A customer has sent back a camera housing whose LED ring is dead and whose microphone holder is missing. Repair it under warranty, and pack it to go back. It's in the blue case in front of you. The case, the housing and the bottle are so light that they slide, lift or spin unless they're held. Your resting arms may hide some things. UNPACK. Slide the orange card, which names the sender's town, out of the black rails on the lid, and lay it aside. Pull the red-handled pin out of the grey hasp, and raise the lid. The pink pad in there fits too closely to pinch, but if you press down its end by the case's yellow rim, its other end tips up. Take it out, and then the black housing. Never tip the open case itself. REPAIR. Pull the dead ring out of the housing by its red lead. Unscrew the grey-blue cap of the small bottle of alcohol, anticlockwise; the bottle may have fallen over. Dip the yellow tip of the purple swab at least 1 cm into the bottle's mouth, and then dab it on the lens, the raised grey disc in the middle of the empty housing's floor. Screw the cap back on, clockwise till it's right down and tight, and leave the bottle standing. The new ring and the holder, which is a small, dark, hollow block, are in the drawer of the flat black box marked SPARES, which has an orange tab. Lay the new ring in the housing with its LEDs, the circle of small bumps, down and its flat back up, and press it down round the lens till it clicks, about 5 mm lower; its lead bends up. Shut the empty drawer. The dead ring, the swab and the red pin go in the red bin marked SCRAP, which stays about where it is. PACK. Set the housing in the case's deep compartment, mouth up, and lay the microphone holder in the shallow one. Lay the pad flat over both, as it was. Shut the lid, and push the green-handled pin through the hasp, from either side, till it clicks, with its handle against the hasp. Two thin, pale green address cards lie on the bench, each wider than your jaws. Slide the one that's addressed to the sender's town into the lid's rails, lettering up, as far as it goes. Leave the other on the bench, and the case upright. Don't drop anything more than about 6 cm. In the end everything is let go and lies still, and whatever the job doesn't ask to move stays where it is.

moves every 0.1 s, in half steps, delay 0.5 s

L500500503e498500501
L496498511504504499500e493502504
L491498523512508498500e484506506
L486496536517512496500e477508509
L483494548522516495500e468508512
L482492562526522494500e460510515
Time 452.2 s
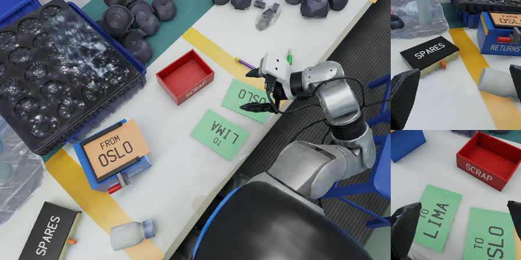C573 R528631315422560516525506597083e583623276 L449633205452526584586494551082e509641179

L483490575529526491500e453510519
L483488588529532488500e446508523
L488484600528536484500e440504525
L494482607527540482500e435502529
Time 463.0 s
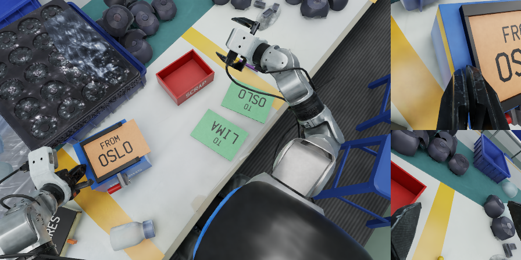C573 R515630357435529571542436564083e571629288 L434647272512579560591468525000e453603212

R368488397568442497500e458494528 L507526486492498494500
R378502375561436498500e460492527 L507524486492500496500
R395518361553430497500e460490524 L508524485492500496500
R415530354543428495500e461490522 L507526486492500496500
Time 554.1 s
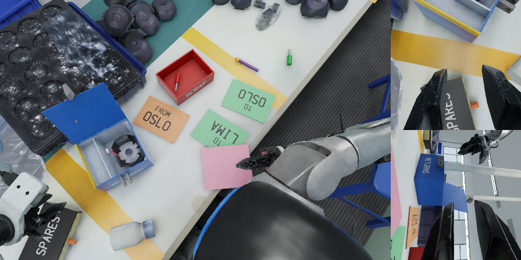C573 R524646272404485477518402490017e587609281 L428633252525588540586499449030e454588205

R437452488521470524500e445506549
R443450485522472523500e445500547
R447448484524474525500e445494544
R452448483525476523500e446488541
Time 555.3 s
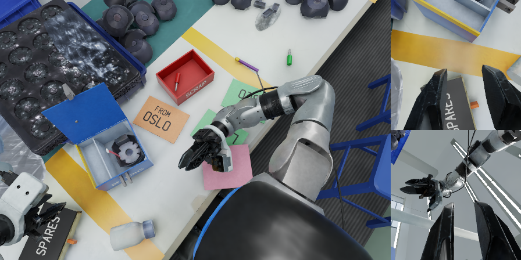C573 R493627266440471426563426477017e560614305 L428633252525588540586499449030e454588205

R488470492512494514500e482484507
R490474495508496512500e488488505
R492476499505498509500e493492504
R493478501505498509500
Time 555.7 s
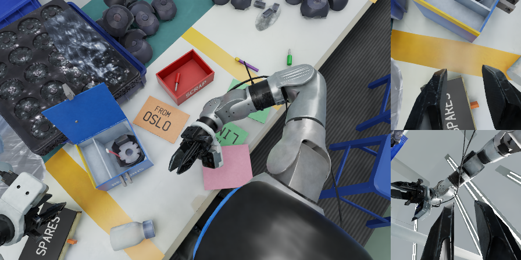C573 R489621264449478417571435473017e554610309 L428633252525588540586499449030e454588205

R494478500505498509500
R494478500503498510500
R493478501503498510500
R494482500502498509500
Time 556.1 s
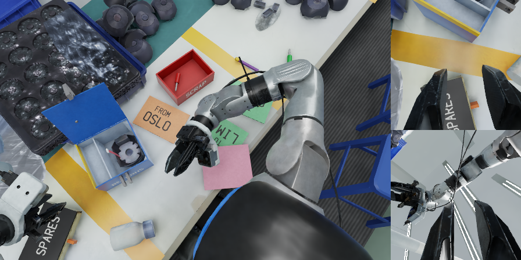C573 R488620263451480415573438473017e552608310 L428633252525588540586499449030e454588205

R497488500
R499494498
hold
hold
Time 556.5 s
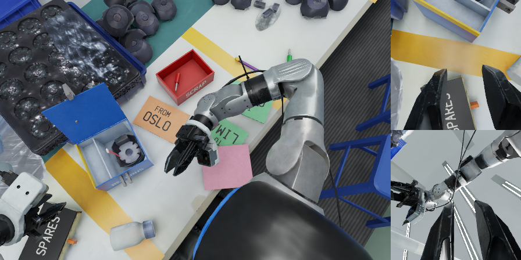C573 R488619263452480415574439472017e552607310 L428633252525588540586499449030e454588205

hold
hold
R497502500502500499500e497500500
R493510498505496496500e488500502
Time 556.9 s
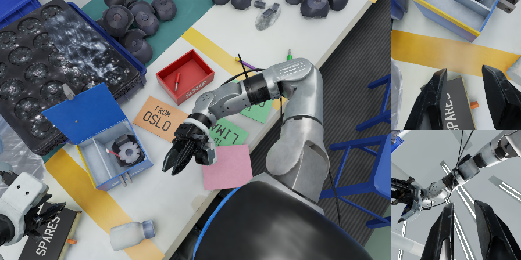C573 R487617263453479414576441472017e551607310 L428633252525588540586499449030e454588205

R485520495506492492500e475502505
R478538490512488487500e463502505
R473552486517486480500e450500506
R470562486526482475500e439494505
R466572487534480472500e430486501
R464580491542480469500e421478496
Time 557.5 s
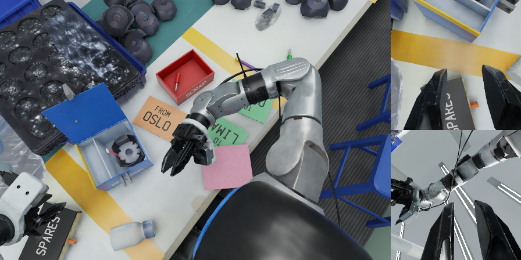C573 R486617262455481413577441473017e548607310 L428633252525588540586499449030e454588205

R463584500552482469500e418466491
R465584514561484469500e418456483
R463578531568488471500e421448475
R462570548572492473500e426442468
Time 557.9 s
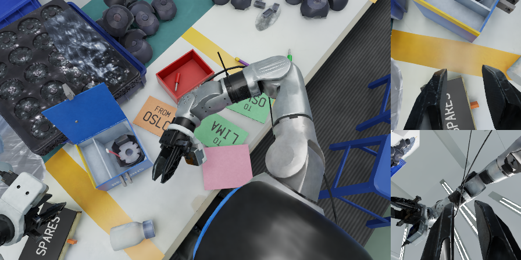C573 R481623259464494407574438475017e540606311 L428633252525588540586499449030e454588205

R458556565576498478500e434440462
R455538577578504484500e444438459
R453518587575508489500e455440457
R457502589569510494500e465446459
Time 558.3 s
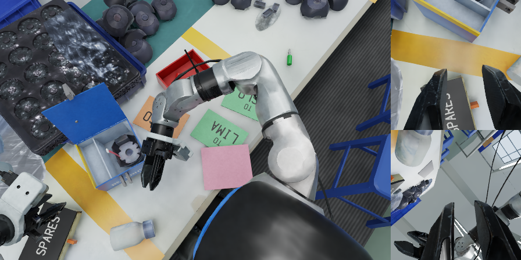C573 R475635257479528406569436466017e524600309 L428633252525588540586499449030e454588205

R461490583558512498500e476454463
R469484571545512501500e485464470
R477488553531510503500e492476481
R487494537518508503500e498488491
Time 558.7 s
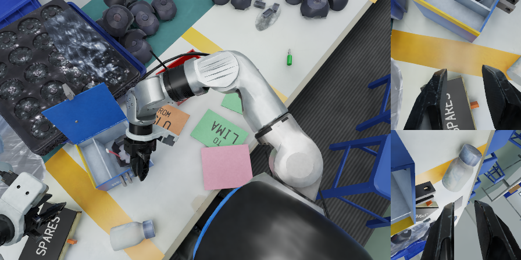C573 R467642265489567426565449444017e512589302 L428633252525588540586499449030e454588205

R492498525511506501500
R493496519508504504500
R493496519508504504500
R491496518508504504500
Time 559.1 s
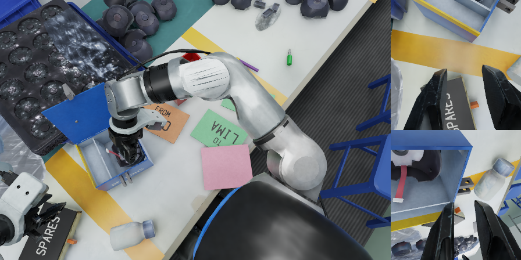C573 R461640276487586451562468428017e507581296 L428633252525588540586499449030e454588205

R491496518508502504500
R495496515505502503500
R496498508
R498498504
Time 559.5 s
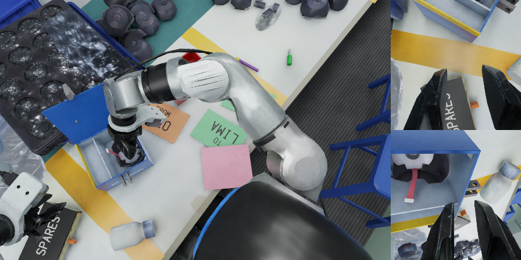C573 R461640277487587453561470427017e507580295 L428633252525588540586499449030e454588205

hold
hold
hold
hold
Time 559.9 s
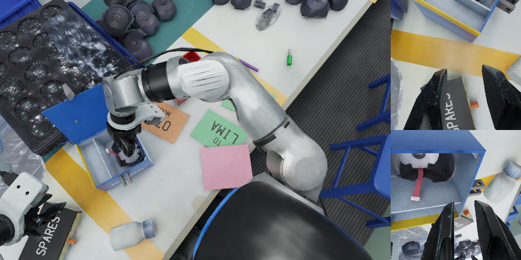C573 R461640279486588455561472426017e507580295 L428633252525588540586499449030e454588205

R500512500
R502524496
R503534495
R505536490
R502536490
R502534490
R502524493
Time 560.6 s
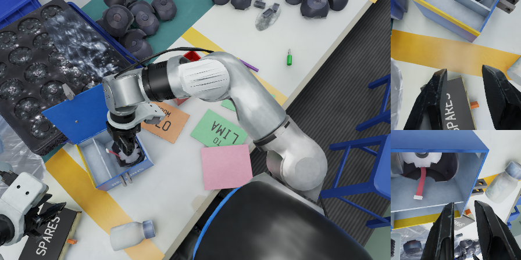C573 R460641280485588456561473425017e507580295 L428633252525588540586499449030e454588205

R502522493
R504528492
R504534489
R504534489
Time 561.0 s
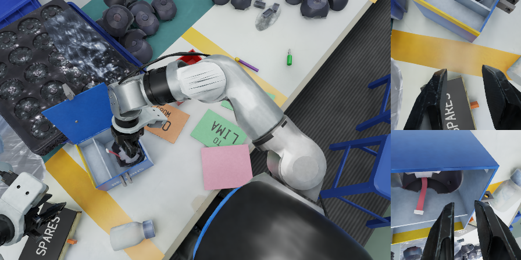C573 R461646279485589456561473425017e507583296 L428633252525588540586499449030e454588205

R502534490
R502530493
R503522495
R503514497
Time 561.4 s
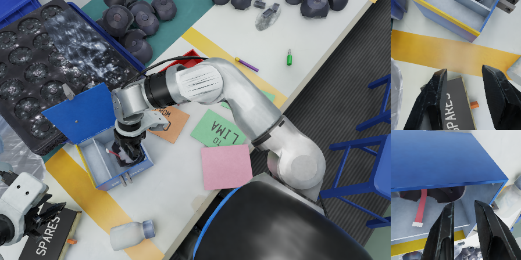C573 R461652278485589456561473425017e506586296 L428633252525588540586499449030e454588205

R502508496499498498482
R503506495499498498482
R503506497499500498495
R505506496
